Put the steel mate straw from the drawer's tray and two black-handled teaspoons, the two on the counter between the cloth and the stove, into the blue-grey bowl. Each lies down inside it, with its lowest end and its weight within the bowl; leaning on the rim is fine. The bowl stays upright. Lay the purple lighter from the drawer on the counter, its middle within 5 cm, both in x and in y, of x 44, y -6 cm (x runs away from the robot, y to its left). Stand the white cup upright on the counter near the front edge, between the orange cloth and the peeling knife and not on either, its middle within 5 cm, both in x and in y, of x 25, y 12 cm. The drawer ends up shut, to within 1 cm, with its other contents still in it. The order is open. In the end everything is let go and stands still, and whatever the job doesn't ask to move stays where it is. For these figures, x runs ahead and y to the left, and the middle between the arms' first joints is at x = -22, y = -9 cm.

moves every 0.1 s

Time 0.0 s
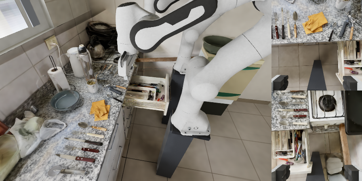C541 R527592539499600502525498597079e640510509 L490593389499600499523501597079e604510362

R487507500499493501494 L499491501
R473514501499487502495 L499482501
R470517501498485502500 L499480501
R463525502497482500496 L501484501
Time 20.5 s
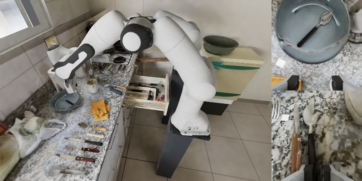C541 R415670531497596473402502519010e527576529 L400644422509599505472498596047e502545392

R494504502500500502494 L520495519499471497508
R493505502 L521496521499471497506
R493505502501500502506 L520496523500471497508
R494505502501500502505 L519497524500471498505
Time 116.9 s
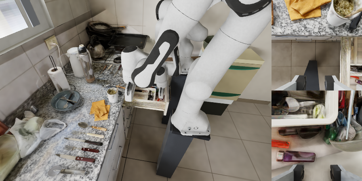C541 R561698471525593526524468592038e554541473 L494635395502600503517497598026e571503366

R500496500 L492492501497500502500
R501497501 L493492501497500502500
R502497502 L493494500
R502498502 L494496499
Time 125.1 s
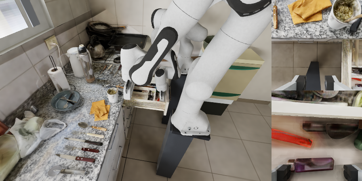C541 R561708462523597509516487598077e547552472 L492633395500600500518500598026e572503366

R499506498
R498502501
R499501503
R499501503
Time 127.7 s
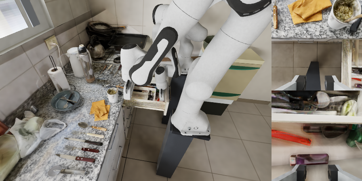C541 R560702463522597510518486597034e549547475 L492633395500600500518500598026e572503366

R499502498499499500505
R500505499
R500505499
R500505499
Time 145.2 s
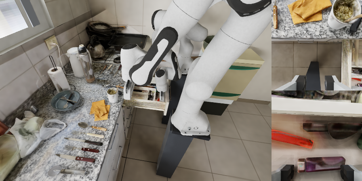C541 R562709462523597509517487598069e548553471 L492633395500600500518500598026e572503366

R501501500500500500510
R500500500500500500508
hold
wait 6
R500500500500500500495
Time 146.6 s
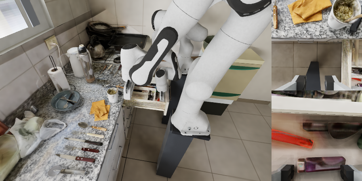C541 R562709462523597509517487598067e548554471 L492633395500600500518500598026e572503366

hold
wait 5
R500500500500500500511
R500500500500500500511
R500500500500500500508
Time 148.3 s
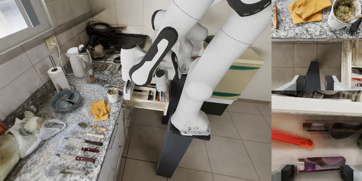C541 R562709462523597509517487598067e548554471 L492633395500600500518500598026e572503366

hold
hold
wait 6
R500500500500500500510
R500500500500500500510
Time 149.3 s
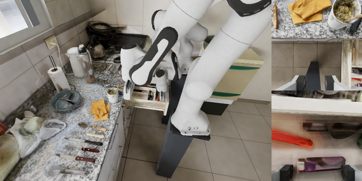C541 R562709462523597509517487598073e548554471 L492633395500600500518500598026e572503366

R500500500500500500508
hold
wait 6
R500500500500500500495
R500500500500500500495
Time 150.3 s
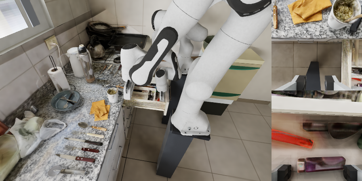C541 R562709462523597509517487598071e548554471 L492633395500600500518500598026e572503366

R500500500500500500495
hold
hold
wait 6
R500500500500500500495
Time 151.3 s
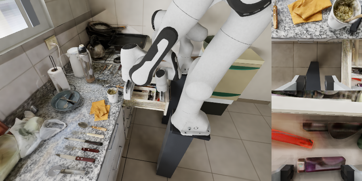C541 R562709462523597509517487598068e548554471 L492633395500600500518500598026e572503366

R500500500500500500495
R500500500500500500495
hold
hold
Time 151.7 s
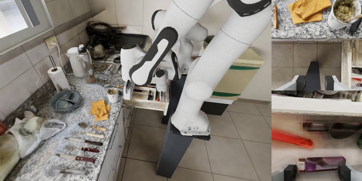C541 R562709462523597509517487598060e548554471 L492633395500600500518500598026e572503366

hold
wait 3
R500500500500500500517
R500500500500500500517
R500500500500500500510
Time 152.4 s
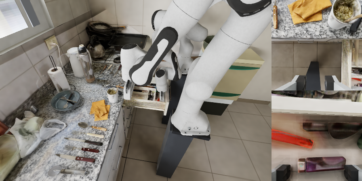C541 R562709462523597509517487598078e548554471 L492633395500600500518500598026e572503366

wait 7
R500501500
R499502501
R499503502
R499504502
R499504502
R499505502
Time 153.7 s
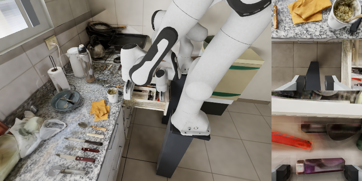C541 R561709463523597510517486598078e548554471 L492633395500600500518500598026e572503366

R499504501
R499503501
R500503500
R500502500
R500502501
R500502502
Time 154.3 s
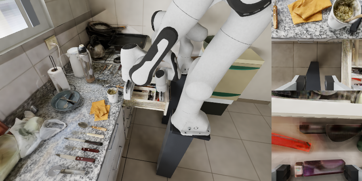C541 R561710463523597510517486597078e548555470 L492633395500600500518500598026e572503366

R500502503
R500502503
R500502504
R500501504
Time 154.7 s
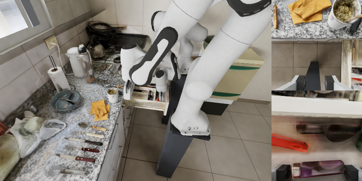C541 R561710464523597510518485597078e548555470 L492633395500600500518500598026e572503366

R500501505
R500501507
R501501508
R501501510
R501501510
R501501510
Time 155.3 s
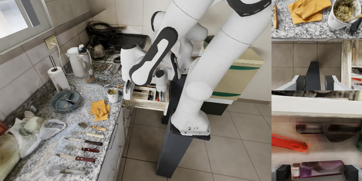C541 R561710464523597510518486597078e547556470 L492633395500600500518500598026e572503366

R501501509
R501501510
R501501510498499500500
R501501509
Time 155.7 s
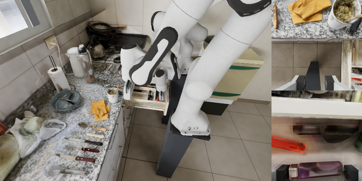C541 R561710465522597509518487598078e547556470 L492633395500600500518500598026e572503366

R501501507
R501502506
R501502506499500499500
R501502506
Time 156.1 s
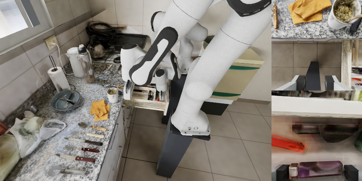C541 R562710465522597508517488598078e547556471 L492633395500600500518500598026e572503366

R501502507498500499500
R501503507
R501503507
R501504508498500499500
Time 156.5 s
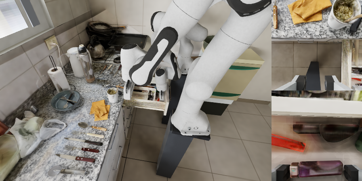C541 R562710465521597507517490598078e547556471 L492633395500600500518500598026e572503366

R501504508
R501505508
R500505508499501499500
R499504506
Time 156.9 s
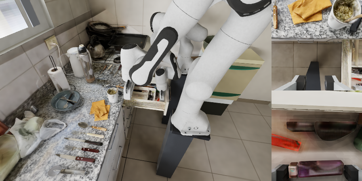C541 R562711466522597505518491598078e546557472 L492633395500600500518500598026e572503366

R498503504498500500500
R498502502
R499502502499500500500
R499502502
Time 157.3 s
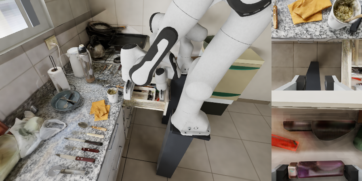C541 R562711467522598503519492598078e545558473 L492633395500600500518500598026e572503366

R499502502499500500500
R499502502
R499502501
R499502500499499500500
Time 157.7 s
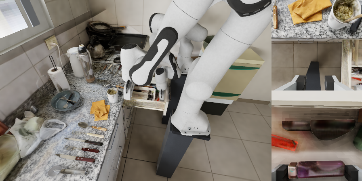C541 R562711467522598502519494598078e544559473 L492633395500600500518500598026e572503366

R498503500
R498503499
R498503499
R498503499
R498503499
R498503499
R498503499
R498503499
R498503499
R498503499
R498503499
R498503499
R498503499
R498503499
R498503499
R498503499499499500495
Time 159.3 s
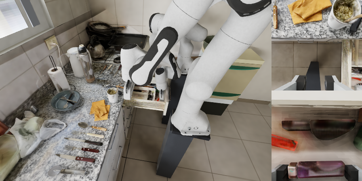C541 R562711467522598502519494598078e544559473 L492633395500600500518500598026e572503366

R498503499499499500495
R498503499499499500492
R498503499499499500495
R498503499500499500495
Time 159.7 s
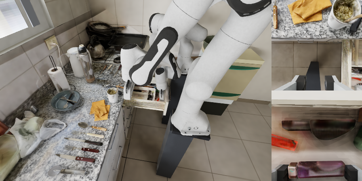C541 R562711467522598501519494598076e544559474 L492633395500600500518500598026e572503366

R498503499500499500506
R498503499
R498503499
R498503499
R498503499
R498503499
R498503499
R498503499
R498503499
R498503499
R498503499
R498503499
R498503499
R498491500
R497479500
R494465501
R489451501
R486443499
R480436497
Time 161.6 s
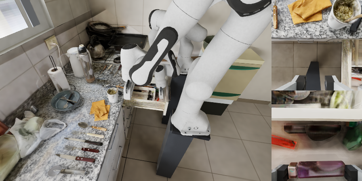C541 R560706469522598500519495598076e543553479 L492633395500600500518500598026e572503366

R476433496
R476434495
R473438497
R471442500
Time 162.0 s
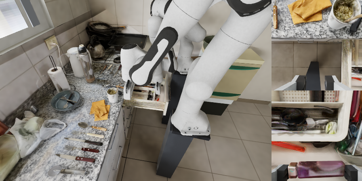C541 R551693470522598500519496598076e545539491 L492633395500600500518500598026e572503366

R470447502
R468450503
R467452503
R466453502
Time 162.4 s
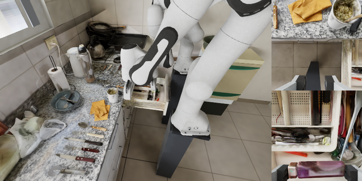C541 R541683472522597499519497598076e548529504 L492633395500600500518500598026e572503366

R464454501 L507502513
R462454500 L513505526
R463455500 L518507537
R463456499503500500500 L522509544
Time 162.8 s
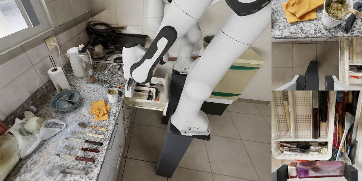C541 R529674475522598499518497598076e553524512 L495634401500600500520500598026e572503367

R463456499 L523510545
R464457499 L522511543
R463459498 L521513543
R462461497 L521515543500497500500
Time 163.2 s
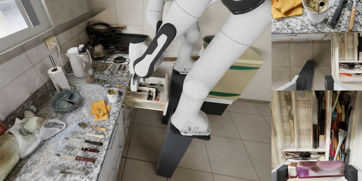C541 R516667477521598499518497598076e556521516 L502634414500600500521500598026e572503369

R463463496 L520516542500497500500
R462465494502501501500 L522518542500497499500
R461467492502501502500 L523519542500497499500
R461468491501501503500 L523519542500497499500
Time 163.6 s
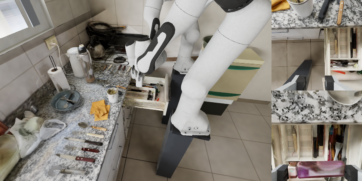C541 R503662480518598500519497598076e556521518 L510637424499600500521500598026e571503372

R460472491501500503500 L525520542500496499500
R458475491501500503500 L526520542500496499500
R458479491 L527520541500496499500
R456484489501500502500 L530521539501497498500
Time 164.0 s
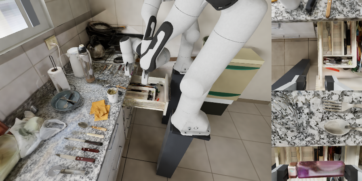C541 R490656482513599500519498598076e555522518 L518640434498600499521501598026e569503377

R454487487500500502500 L533521538501497498500
R454489485500499502500 L534521536501497498500
R453489483501499502500 L536521533500496498500
R452489482501499502500 L538522532500496498500
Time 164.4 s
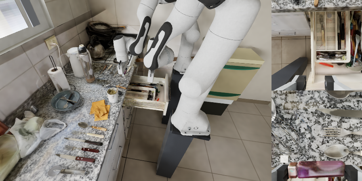C541 R476656484510600499519500598076e550526519 L529643443499600499520501598026e567504382

R453487481501499502500 L538522530500497498500
R452487481501499503500 L540523529
R451487481501498503500 L541524527
R452487481501498503500 L541524526
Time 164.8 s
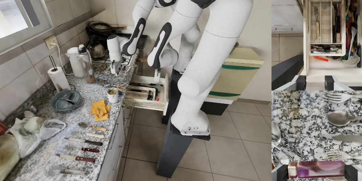C541 R462656485505600498519501598076e545532519 L540647449499600499520501598026e565505387

R455490479 L542526525501498500500
R458493478501499502500 L544527524
R462495477 L543527522501497500500
R468497476 L544528519501497500500
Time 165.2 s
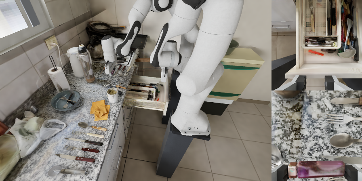C541 R450658487503600498519501598076e540539519 L553651454496600500520501598026e563506393

R472497476 L543529518501498501500
R475496475 L542529516501498502500
R476496475 L543531515501498502500
R477495475 L543532514501498502500
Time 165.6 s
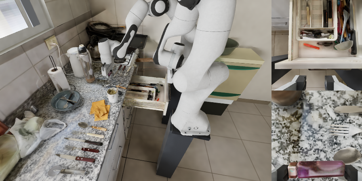C541 R443663487503600499519501598076e535545518 L565656457492600502520500598026e564509402

R479495474 L540531512500498502500
R484491474 L529527509
R486489474 L524525508500498501500
R487487474 L519523507500498502500
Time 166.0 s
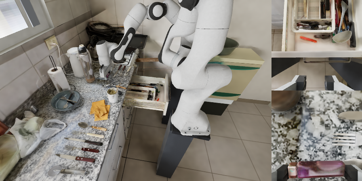C541 R439667487503600499519501598076e533551518 L575661459489599502519500598026e568513409

R488486474 L517521506
R489485474 L517520506
R491485473 L515519505500499501500
R492484473 L512518504
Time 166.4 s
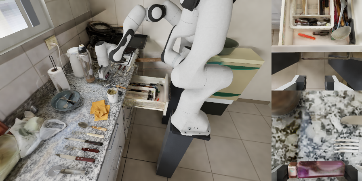C541 R437668488503600499519501598076e532554517 L579664460487599502519500598026e571514412

R493484473 L510517504
R493483474 L510516504
R493483474 L510516504500499501500
R493482474 L509516503
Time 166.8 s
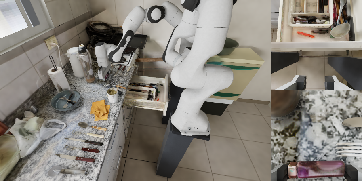C541 R436670488503600499519501598076e531555517 L582665460487599502519500598026e573515414

R494481474 L507515502
R495480473 L504514502
R497480473 L502513502
R497480473 L501512502
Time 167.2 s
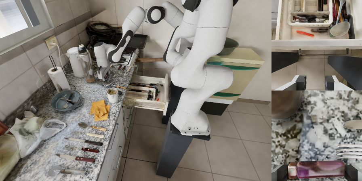C541 R435669486503600499518500598076e531556516 L583666460486599502519500598026e574516415

R498481476 L501511502
R499485482 L501510501
R501490492 L502508501
R503494500 L502505501
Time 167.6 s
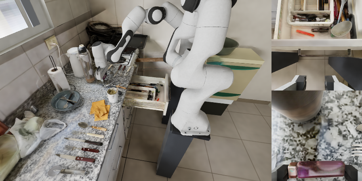C541 R434666480503600500517499599076e531556513 L583669460486599502518501598026e575518417

R504497504 L502502501
R504497504
R504498503 L500497500
R505498500 L499496499
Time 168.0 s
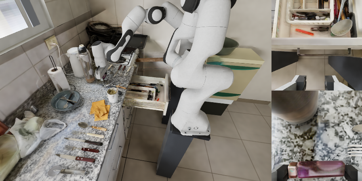C541 R433665482503600500518500598076e531556514 L583669461486599502518501598026e575519419

R505498499 L499496499
R505499498 L499497499
R503499499 L500497499
L500497499
